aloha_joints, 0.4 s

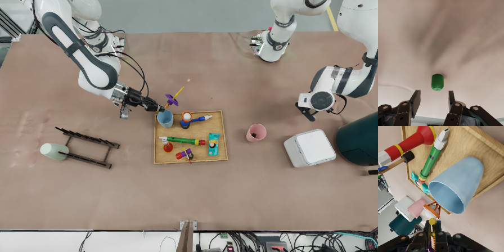R joints -20 19 53 -132 99 151 -11, 460 -118 163, 14 84 -53, -73 -27 -63, 7. L joints -13 18 20 -138 42 126 31, 369 724 61, -38 58 -72, -84 -55 0, 42. Camera 829 28 933, -34 -2 -94, 0 100 -2
[-0.223, 0.307, 0.355, -2.401, 0.725, 2.206, 0.548, 0.50, -0.345, 0.327, 0.917, -2.310, 1.725, 2.638, -0.185, 0.09]

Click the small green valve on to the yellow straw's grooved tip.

[-0.228, 0.302, 0.381, -2.480, 0.868, 2.309, 0.522, 0.49, -0.345, 0.327, 0.917, -2.310, 1.725, 2.638, -0.185, 0.00]
